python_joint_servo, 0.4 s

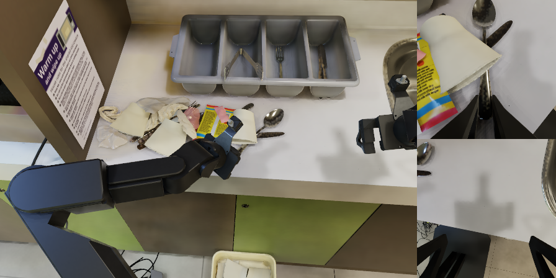R joints -136 48 102 -107 -112 -48 84, 419 -228 1043, 41 8 -91, 18 -98 -1, 99. L joints 112 -44 -100 121 109 34 -40, 445 83 910, 54 -47 -70, -65 -76 1, 17. Camera -15 80 1650, 56 8 -83, 9 -100 -4
right.servo_j([-2.377, 0.841, 1.786, -1.866, -1.953, -0.836, 1.469])
right.gripper.move(0.099)
left.servo_j([1.958, -0.768, -1.740, 2.104, 1.904, 0.592, -0.702])
left.gripper.move(0.017)

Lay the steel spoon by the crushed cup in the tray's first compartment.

right.gripper.move(0.100)
left.servo_j([1.971, -0.786, -1.732, 2.106, 1.909, 0.596, -0.705])
left.gripper.move(0.000)
